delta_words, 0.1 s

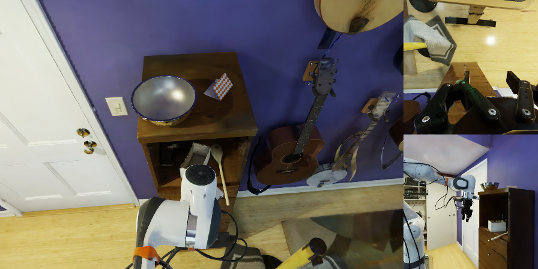R -28 850 245, -8 99 -9, -99 -8 -10, 64. Camera 1204, 0 79 61, 100 0 0

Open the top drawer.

R right 6 down 36 away 33 tipaway 6 close 24
